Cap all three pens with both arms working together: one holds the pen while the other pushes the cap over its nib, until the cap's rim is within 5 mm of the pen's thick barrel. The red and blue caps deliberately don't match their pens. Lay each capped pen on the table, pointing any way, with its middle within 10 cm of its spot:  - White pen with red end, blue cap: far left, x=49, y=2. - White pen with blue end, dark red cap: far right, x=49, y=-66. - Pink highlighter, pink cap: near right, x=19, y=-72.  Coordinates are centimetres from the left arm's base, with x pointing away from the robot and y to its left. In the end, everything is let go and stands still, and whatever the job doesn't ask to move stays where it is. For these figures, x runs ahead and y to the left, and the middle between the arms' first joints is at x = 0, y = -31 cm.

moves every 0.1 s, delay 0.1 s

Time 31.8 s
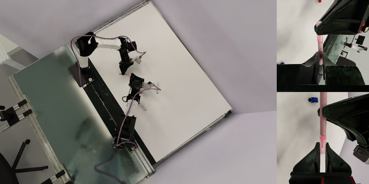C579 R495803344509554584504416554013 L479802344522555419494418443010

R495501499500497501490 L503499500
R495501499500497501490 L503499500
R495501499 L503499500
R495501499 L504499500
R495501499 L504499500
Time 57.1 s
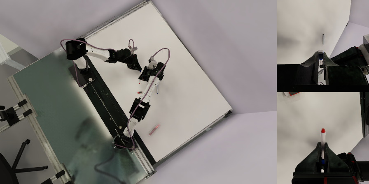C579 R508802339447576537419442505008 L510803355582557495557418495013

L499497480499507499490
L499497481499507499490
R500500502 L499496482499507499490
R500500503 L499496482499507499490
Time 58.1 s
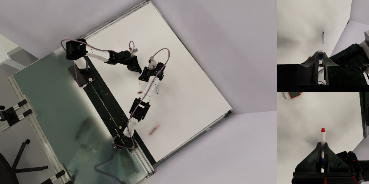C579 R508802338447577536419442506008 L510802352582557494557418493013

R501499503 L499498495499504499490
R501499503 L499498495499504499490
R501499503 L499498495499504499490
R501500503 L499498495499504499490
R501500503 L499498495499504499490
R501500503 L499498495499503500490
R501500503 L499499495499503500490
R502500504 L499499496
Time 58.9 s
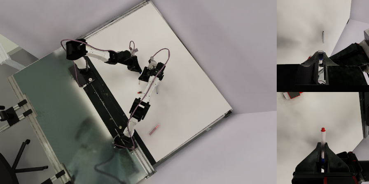C579 R507802338447577536419441506008 L510802352582556493556418492013

R502500504503500499493 L499499496
R502499504503500499493 L499499497
R502500504503500498493 L499499497
R503499505503499498493 L500499497
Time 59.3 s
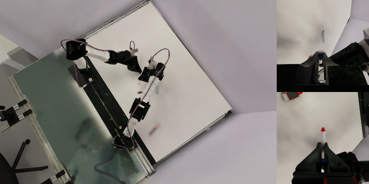C579 R507802337446577535420441506008 L510802351582557492556418491013

R503499505503499498493 L500499498
R504498505504499497493 L500498498
R504498505504499497493 L500498498
R504498505504499497493 L500498498
R504499505504499497493 L500498498
R504499505504499497493 L500498498
R504499505503499497493
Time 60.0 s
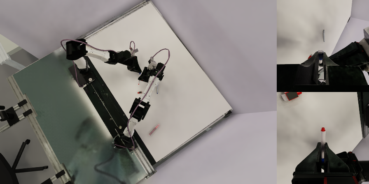C579 R507802337446576535420440507008 L510802351582557491556418490013

R504499505503499497493
R504499505503499497493
R504498505503499497493
R504499505503499497493
R506494513508499496493 L497499484496505501490
R508490522513499495493 L493498469493510501490
R508490522512499495493 L493498470493510501490
R509485530517498493493 L488498456490515502490
R511480538522498492493 L484498442487521503490
R511480538521498492493 L484498443487521503490
R511481538521498492493 L484498444488520502490
R510485531518498493493 L488498459490515502490
R508489524514499494493 L492499474492510501490
R508491521512499495493 L495499481493507501490
R506495513508499496493 L498499495496502500490
R504499504503500497493 L501499509499497500490
R504499504503500497493 L501499509499497500490
R504499504503500497529 L501499507499497500490
R504498503502500497529 L502498505498497500490
R504498502502500497525 L502498505498497500490
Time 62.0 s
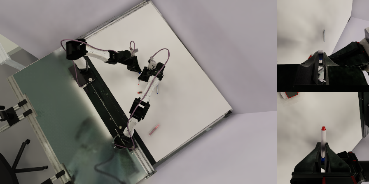C579 R507802340447575539419441503022 L509802349581556486556417490013

R497498488494500501500 L506502522503489500490
R496498486493500502500 L506503524504488500490
R496498486493501502500 L506503524504488500490
R496498487493501502500 L506502523504489500490
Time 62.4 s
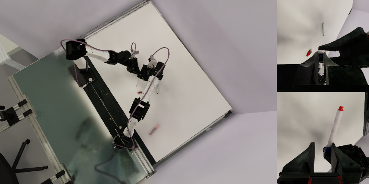C579 R508802342448575541418443500036 L508801346581556481555417490013

R499494484493501502500 L506502522504489500490
R502490482493500502500 L506502520505490500490
R508482479493500502500 L502504534504488505490
R513474478495501502500 L497505548504486510490
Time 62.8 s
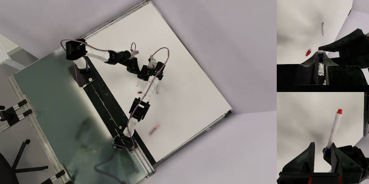C579 R508802341448576540417444501036 L508801347581556482556417493013

R515472478496501503500 L494505554503485514490
R518486476495501498500 L490508553502487517490
R520498476494501494500 L486513549502489520490
R520506478494500491500 L483518544501491521490
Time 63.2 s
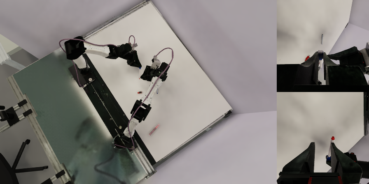C579 R515797338452578540416446502036 L509799362578562492562422502013

R522511478495500488500 L481522544500492523490
R525515478495501487500 L479528543499492525490
R526517479495501487500 L479532540499493526490
R530517482496501485500 L477534540499493527490
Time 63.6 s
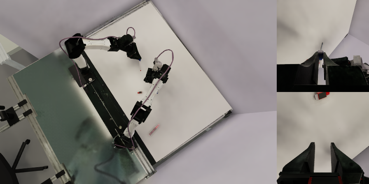C579 R521800333462585538409458503036 L508798377571571499571430511013

R531518484497501485500 L476533540498494527490
R529518484497501485500 L477531539498494526490
R529518484498501485500 L475532542498493527490
R530518485498502484500 L474532541498493527490
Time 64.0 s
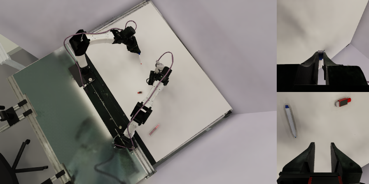C579 R529805330476590536404472504036 L507800390559581501579442520013

R529517485498502485500 L473532539499494527490
R530520487498502484500 L472533540498493528490
R529522488498501483500 L470533540498493529490
R526523488498501484500 L470533537497494528490
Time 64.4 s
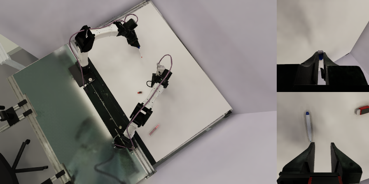C579 R537811327490593535401488505036 L505803404546589503585455528013

R519516491499501489500 L468534537497494529490
R513507495500501493500 L467535536496494530490
R508500497501501497500 L467534534496494529490
R505499496 L467537529496494529490
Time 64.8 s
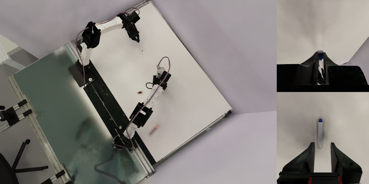C579 R542816325501594534400499505036 L504807418532595503587469537013

R501500493 L465538522495495528490
R500502492 L466537516495496527490
R499502492498502501500 L468534511495497524490
R499501495 L469530507496497523490
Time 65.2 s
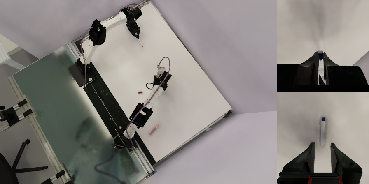C579 R543816325502594535400501505036 L503813427519598502588481543013

R498500497 L470525502497498520490
R498500498 L473524499497499517490
R498500498 L474525496498500515490
R498501498 L476526496498500514490
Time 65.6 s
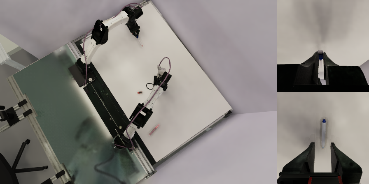C579 R543816324503594534400501506036 L501816430513599501588488545013

R498501498 L477528497498500513490
R498501499 L477531496498500513490
R498501499 L477534496498500513490
L477533496498500514490
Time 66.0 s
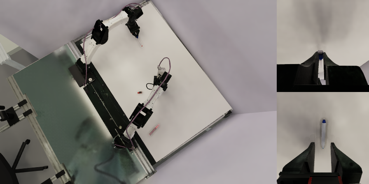C579 R543816324503594534400501506036 L501816430512599501588488545013

L477529496498500513490
L478527496498500513490
L478525496498500513490
L477525496498500513490
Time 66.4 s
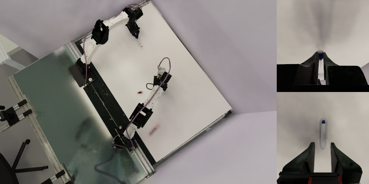C579 R543816324502594534400500506036 L501818430512599501589489545013

L477525496498500513490
L479522496498500512490
L483516496498500509490
L488507497499500506490
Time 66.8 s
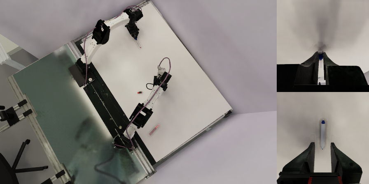C579 R543816324502594534400500506036 L497823429505600500589495546013

L494500499
L498497500
L500496500
L501496500
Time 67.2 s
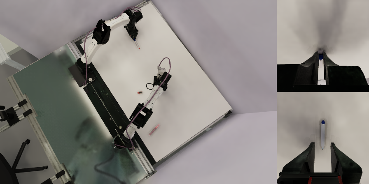C579 R543816324502594534400500506036 L495825429501600499589500546013

L501496500
L501496500
L501496500
L501496500
L502497501
L503497502
L503497502
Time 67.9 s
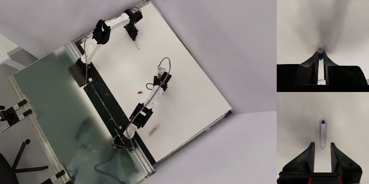C579 R543816324502594534400500506036 L494825428500600499589501546013

L503497502
L503497502501500498524
L503497502501500498524
L503497502501500498522
L503497501
L502497501
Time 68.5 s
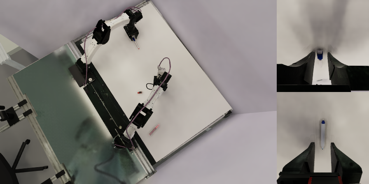C579 R543816324502594534400500506036 L494825428500600499589501546036

L502497500
L501497500
L500487499
L500477499
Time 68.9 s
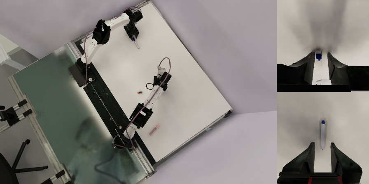C579 R543816324502594534400500506036 L495825429501600500589499546036

L500463499
L500451499
L500458499
L500471484500508501500
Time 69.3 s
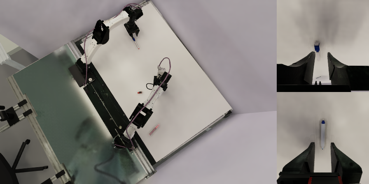C579 R543816324502594534400500506036 L497816430503600502589496546036

L501483471501515503500
L506490459503522503500
L511493454505527502500
L517497452507529500500
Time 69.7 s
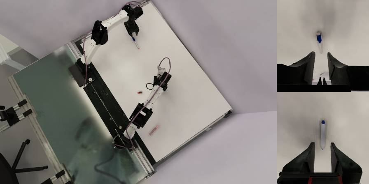C579 R543816324502594534400500506036 L496809425503600503593496537036

L519500457508529499500
L518503463509528498500
L517504465510528498500
L517504465510528498500
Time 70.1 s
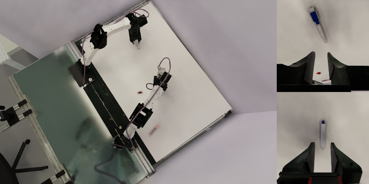C579 R543816324502594534400500506036 L500808410505600506599495510036

L519503464510529498500
L520503464511529497500
L519504464511528498500
L518505463510528498500
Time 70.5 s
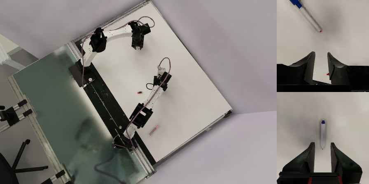C579 R543816324502594534400500506036 L505809398509599511598493483036

L520504464510528498500
L519505464510528497500
L518505464510528498500
R500510500 L518506463510528497500
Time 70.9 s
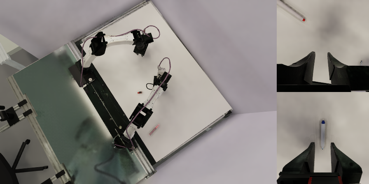C579 R543816324502594534400500506036 L509810386515598515590493457036

R500521500 L519505463511528497500
R500520500 L514504475509520497500
R499522499 L514504478508519498500
R500520500 L513504481507517498500
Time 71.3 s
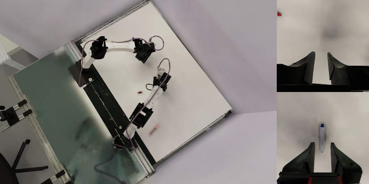C579 R542818323502594533400500506036 L513811374520597516577494436036

R500521499 L513505481507516498500
R500518499 L511505486506513498500
R501516501 L510507484506512498500
R501514502 L509509486505511499500
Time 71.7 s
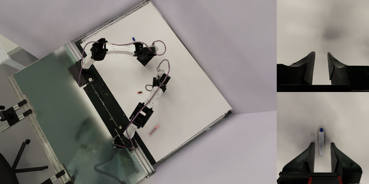C579 R542821322503594534400500506036 L516811370525595517568496427036

R500515501 L507510488505510499500
R500516500 L508509488505509499500
R499517499 L507511488505509500500
R500517500 L507510488505509500500
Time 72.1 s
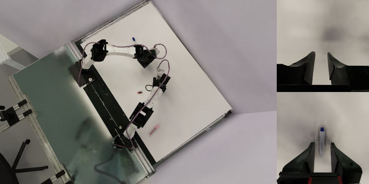C579 R542821323503594535400501507036 L517812367527595517562497422036

R499518499 L507511488504509500500
R499517499 L506512490504507500500
R499516499 L505512493503505500500
R499515499 L503512495503504501500
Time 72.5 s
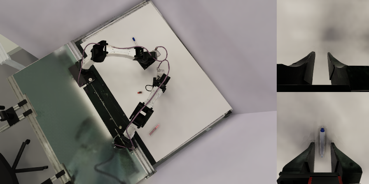C579 R542822323503594535400501507036 L518812365529594517557497418036

R499515499 L503511496503503501500
R499513498 L503511496503503501500
R499509498 L503511496502502501500
R500500500500500500500 L500500500500500500500
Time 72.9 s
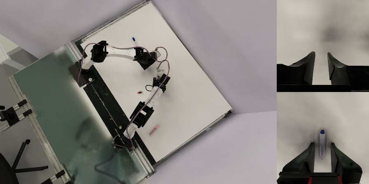C579 R542824323503594535400501507036 L518812365530594518556498417036

L500500500500500500500
L499500502
hold
L499500502
L499500502
L499500502
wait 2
R500500500500500500464
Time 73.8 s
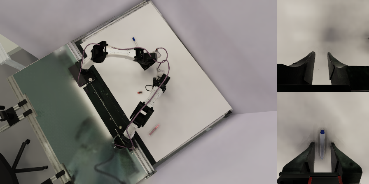C579 R542824323503594535400501507036 L519812364531593518555498417036

R500500500500500500464
R500500500500500500477
R500500500500500500493
R500500500500500500493
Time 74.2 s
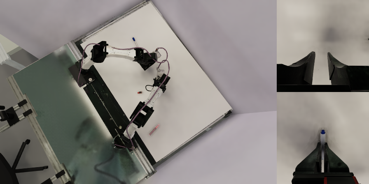C579 R542824323503594535400501507008 L519812364531593518555498417036

R500500500500500500493
R500491500
R500482500
R500469500
R500455500
R504450501503504505493
R507451499506509510493
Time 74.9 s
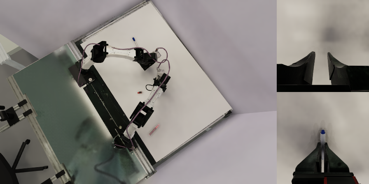C579 R542821323502595533400500507008 L519812364530594518555498417036

R509456494508513515493
R511462489508516520493
R511467488508515520493 L498497485500504500500
R508471492509514520493 L496493471500507500500
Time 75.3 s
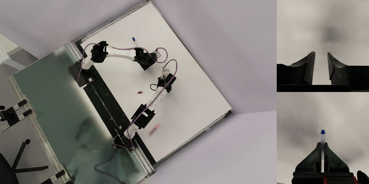C579 R547813321496593537402489517008 L519812364530594518555498417036

R502478495508511519493 L494491464500509500500
R500483495507510519493 L492491454500511500500
R502485496506510519493 L492490452500512500500
R503486496506510519493 L492489456500511499500
